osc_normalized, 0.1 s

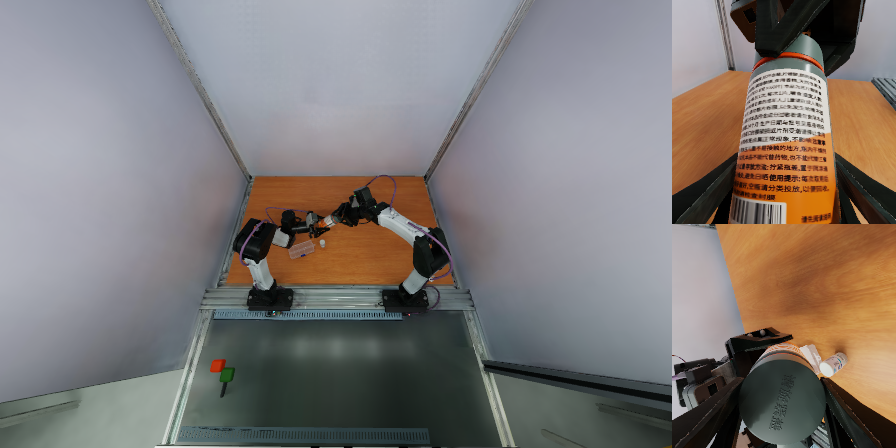R 330 1 186, 22 74 -64, -21 -60 -77, 50. L 320 56 138, 21 -97 -10, -98 -21 2, 53. Camera -162 6 967, 50 0 -86, 0 -100 0

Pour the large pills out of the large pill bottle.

[-0.006, 0.005, -0.005, 0.022, -0.079, 0.066, 0.83, 0.000, 0.000, 0.000, 0.000, 0.000, 0.000, 0.74]
